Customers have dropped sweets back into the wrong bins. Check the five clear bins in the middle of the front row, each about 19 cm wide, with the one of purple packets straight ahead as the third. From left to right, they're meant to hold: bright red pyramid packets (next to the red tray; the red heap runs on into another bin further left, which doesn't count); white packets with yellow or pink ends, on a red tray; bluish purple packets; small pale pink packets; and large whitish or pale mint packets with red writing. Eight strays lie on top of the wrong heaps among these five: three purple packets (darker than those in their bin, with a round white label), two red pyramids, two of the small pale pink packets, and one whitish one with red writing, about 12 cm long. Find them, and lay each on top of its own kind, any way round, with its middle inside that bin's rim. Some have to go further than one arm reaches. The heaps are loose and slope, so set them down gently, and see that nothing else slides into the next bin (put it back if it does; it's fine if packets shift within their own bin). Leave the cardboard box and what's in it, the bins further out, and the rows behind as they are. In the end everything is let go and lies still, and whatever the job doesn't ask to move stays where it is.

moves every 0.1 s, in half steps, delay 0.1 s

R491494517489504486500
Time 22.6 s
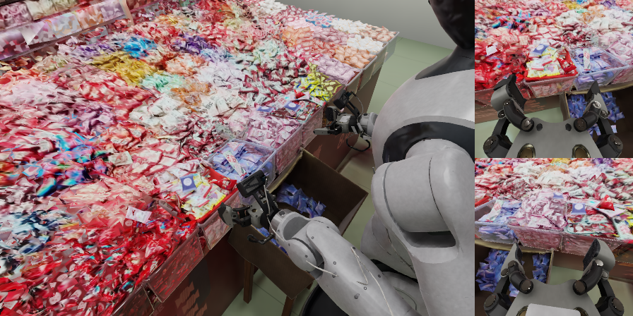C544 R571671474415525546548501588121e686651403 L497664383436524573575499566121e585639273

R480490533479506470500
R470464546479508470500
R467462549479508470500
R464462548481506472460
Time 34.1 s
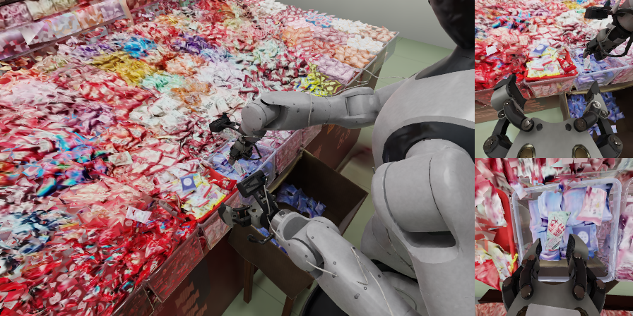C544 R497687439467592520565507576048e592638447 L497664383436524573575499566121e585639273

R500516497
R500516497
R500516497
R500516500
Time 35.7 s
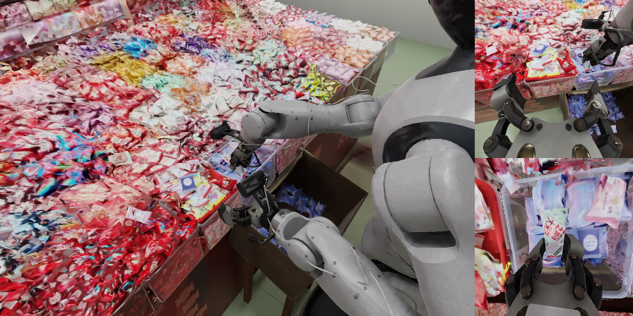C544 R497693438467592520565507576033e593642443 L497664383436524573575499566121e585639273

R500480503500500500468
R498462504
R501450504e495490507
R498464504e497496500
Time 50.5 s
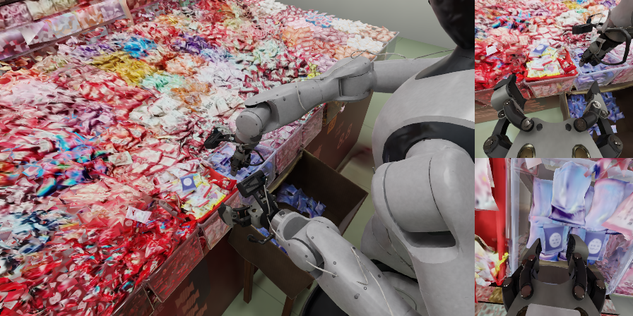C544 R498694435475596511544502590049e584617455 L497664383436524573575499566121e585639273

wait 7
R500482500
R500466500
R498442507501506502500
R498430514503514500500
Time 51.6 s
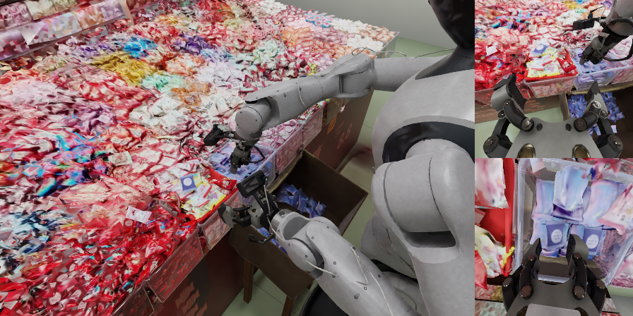C544 R498688434476597511547502588049e584613456 L497664383436524573575499566121e585639273

R496432547506524501500
R493442575507530499500
R493468595509532498500
R493488597509532498500
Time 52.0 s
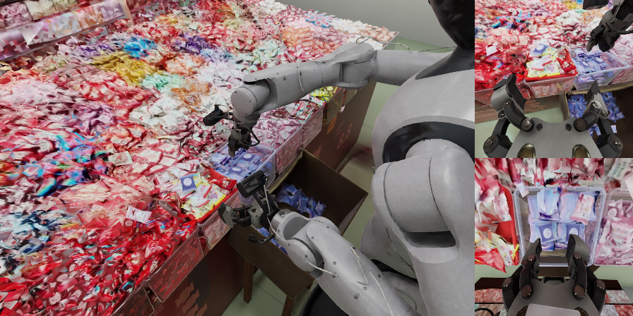C544 R497677444479596517560499580049e583608457 L497664383436524573575499566121e585639273

R498512578507528499500e499546483
R496522567508522501500e502558480
R505546532497516500500e504554482
R508554514493508498500
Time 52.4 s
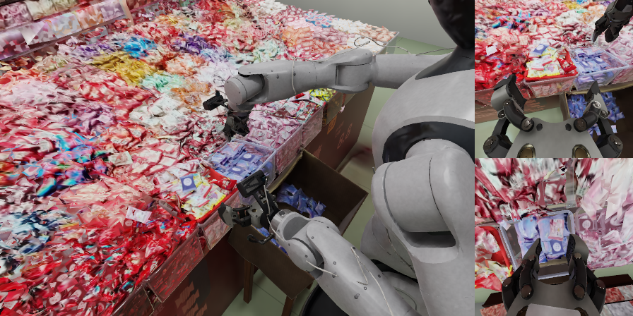C544 R495680461484595526574495568049e583611455 L497664383436524573575499566121e585639273

R503528500
R502512499
hold
hold
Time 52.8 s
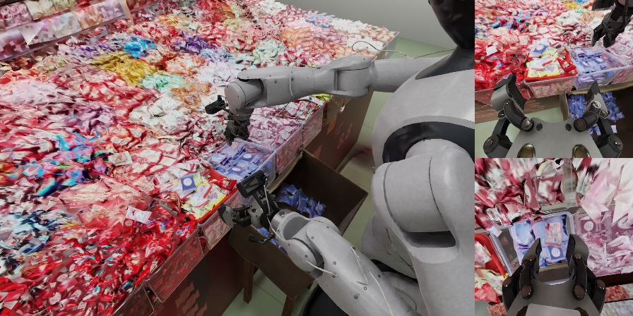C544 R496683461484596524574495567049e583614454 L497664383436524573575499566121e585639273

hold
hold
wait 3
R502506499502494499496
R500512497502490499500
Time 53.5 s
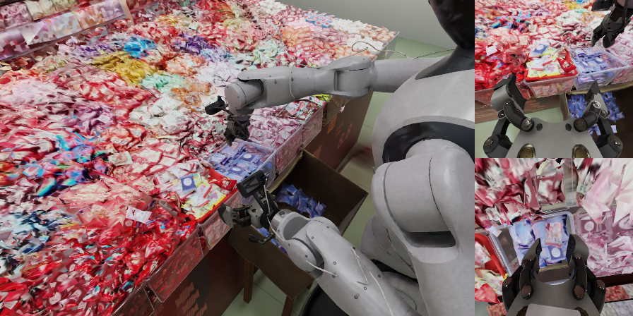C544 R496683461484596524573495568049e583615454 L497664383436524573575499566121e585639273

R502516499502488499500
R503516500502488499500
R504510502503494500500
R502510503
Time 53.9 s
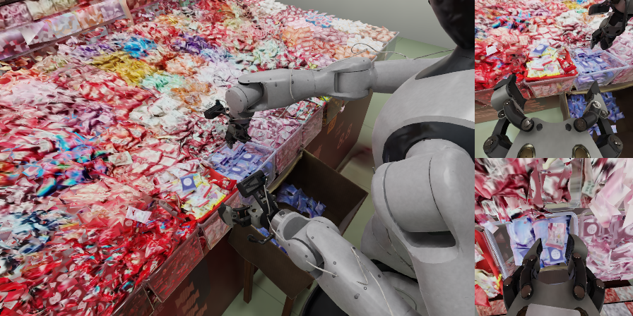C544 R496686460482596523567495574046e583616454 L497664383436524573575499566121e585639273

R504514505
R504516505
R502516503
R502516503
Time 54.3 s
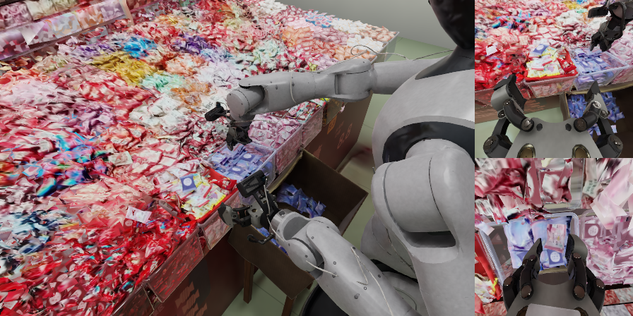C544 R496688460482595524567494574046e584617454 L497664383436524573575499566121e585639273

R503518500
R500500500
R500500500
R498498501
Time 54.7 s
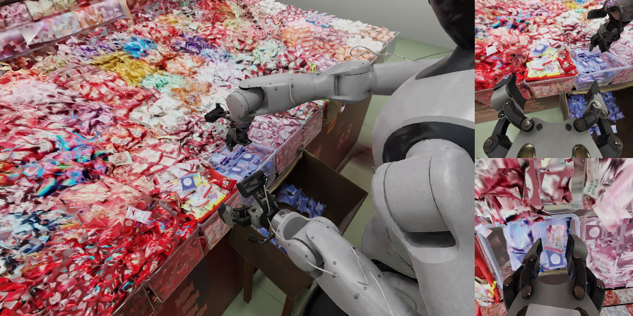C544 R495689460482595524567495574046e584618453 L497664383436524573575499566121e585639273

R501498502
R501496502
hold
R502498503
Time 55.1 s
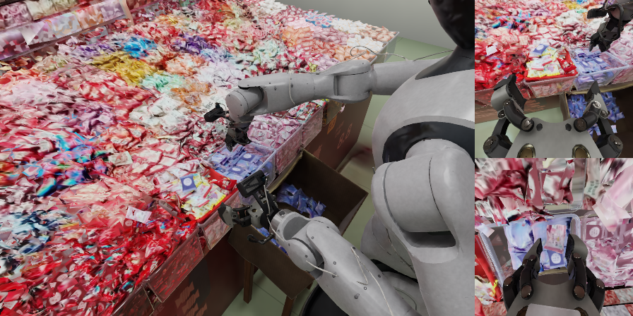C544 R495689460482595524567495574046e583617453 L497664383436524573575499566121e585639273

R502500503
R502500503501500502460
R502500503501500502460
R502500503500500500465
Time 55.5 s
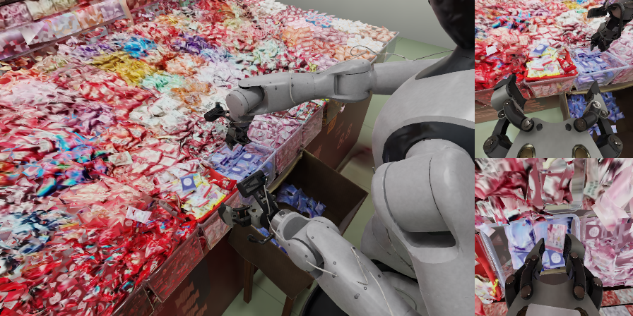C544 R495688460481595524567495574036e584617453 L497664383436524573575499566121e585639273

R501500502500500500465
R500490500500500500465
R499480498
R497460500
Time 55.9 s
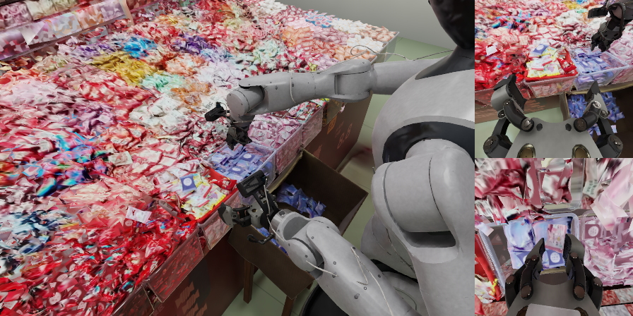C544 R496687460482596523567495574035e584616454 L497664383436524573575499566121e585639273

R494446499
R493462501
R494482502
R498496501
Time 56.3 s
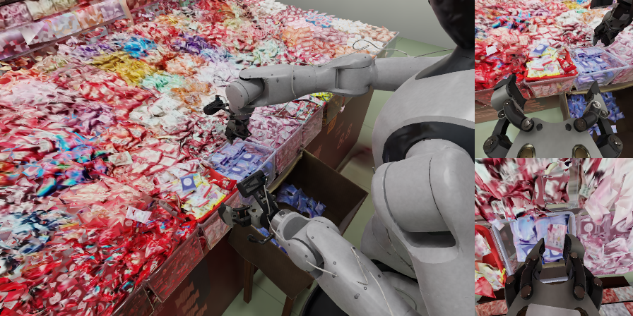C544 R495681460482595524567495574035e584614455 L497664383436524573575499566121e585639273

R498496501
R498496501
R498496501
R498496501
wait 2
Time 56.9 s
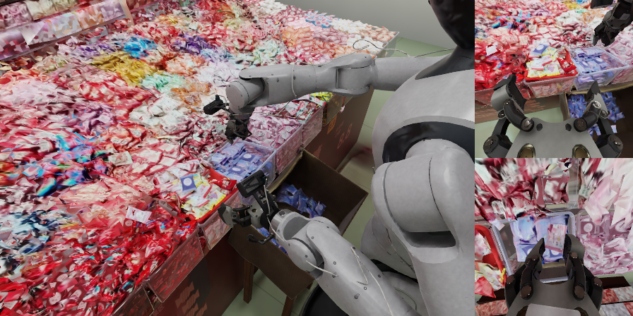C544 R495681460482595524567495574035e584613456 L497664383436524573575499566121e585639273

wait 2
R505478506
R511454511
R531448536498496501490
R550454557497494502490
R570472580494496502490
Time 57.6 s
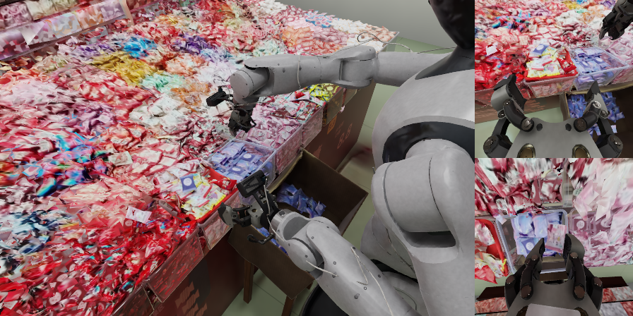C544 R501672465480596522566496575035e590610465 L497664383436524573575499566121e585639273

R576482583492494503490
R574494581494496502490
R573502573493496501490e579488558
R563510560e566488545
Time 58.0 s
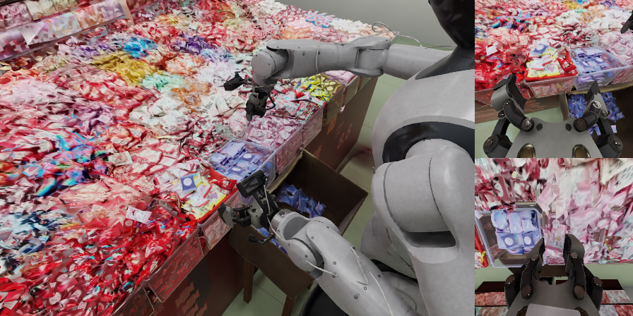C544 R515670479478596515562502578035e605609479 L497664383436524573575499566121e585639273

R554510562
R538520539
R527528522
R515522506
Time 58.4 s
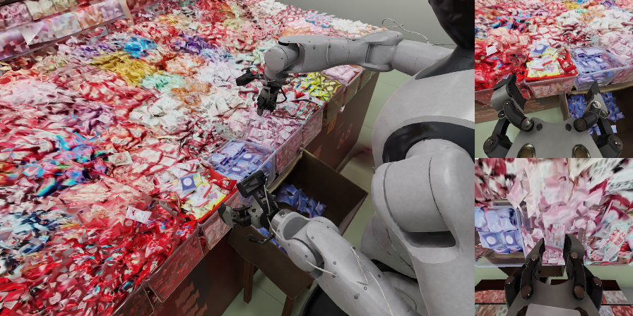C544 R522672488478596517562501578035e613609484 L497664383436524573575499566121e585639273

R506510501
R500502497
R499502496
R499502496
R499502496
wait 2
R499506498
R499512498
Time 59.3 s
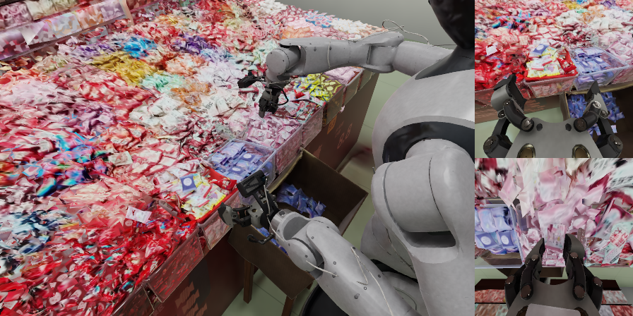C544 R523674489478596516562501578035e615610484 L497664383436524573575499566121e585639273

R500516500
R500516500
R500516500
R502516499
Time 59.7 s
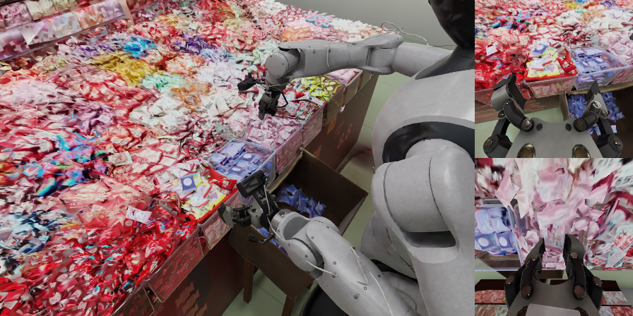C544 R523677489478596516562501578035e614611484 L497664383436524573575499566121e585639273

R502518499e498494501
R500500500
R500500500500500500490
hold
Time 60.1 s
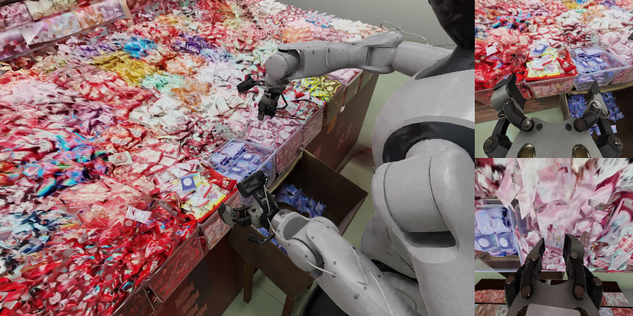C544 R523677488477596515562502578035e614610484 L497664383436524573575499566121e585639273

hold
R503500500500500500514
R503498500500500500514
R503498500500500500513
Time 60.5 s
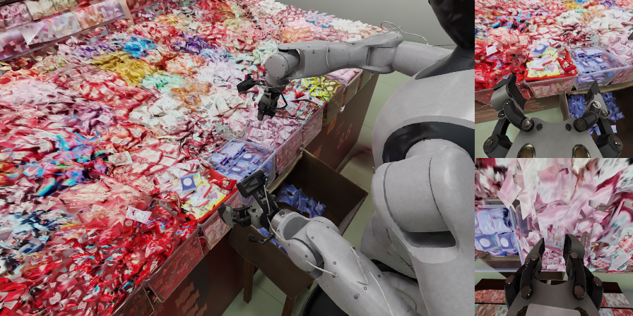C544 R522677488476596515562503578041e614610484 L497664383436524573575499566121e585639273

hold
hold
hold
hold
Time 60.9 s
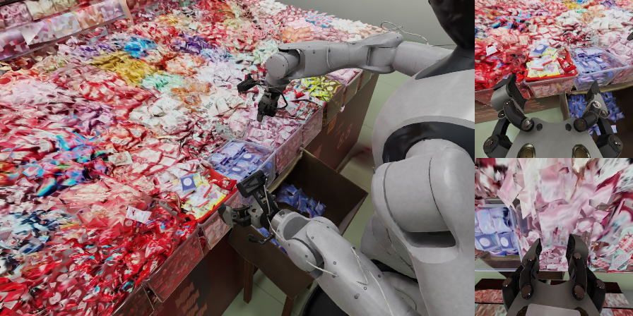C544 R523677488476596515562503579049e615610484 L497664383436524573575499566121e585639273

R501478502
R501460502
R516450520499504498500
R537454540496506495500
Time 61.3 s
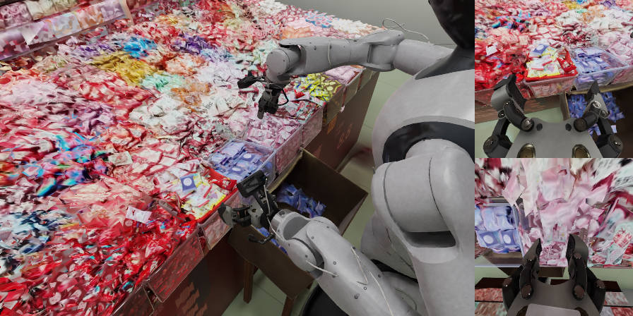C544 R524671488478596514562503578049e617607485 L497664383436524573575499566121e585639273

R562466569497510492507
R578478583497510492507
R589484590495512491505
R592486591494514492500e558468518
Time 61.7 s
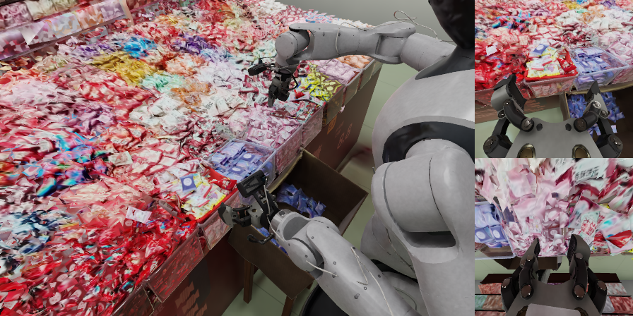C544 R536667500483598512566503575055e624603488 L497664383436524573575499566121e585639273

R585488588494514492500e551468513
R583490590498512491500
R570494572497510492500
R561498561498508494500
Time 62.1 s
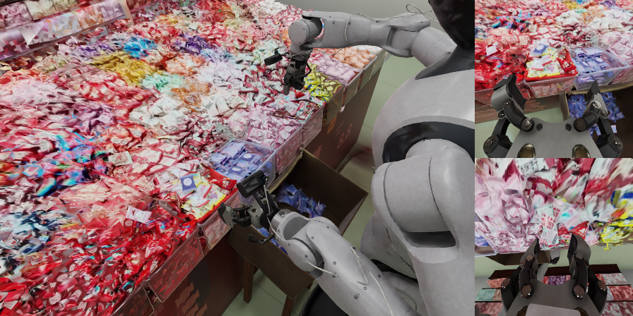C544 R554665518490599508572502569056e634599491 L497664383436524573575499566121e585639273

R546504548498506497500
R537510537
R520508520e511486501
R509504508e504484502
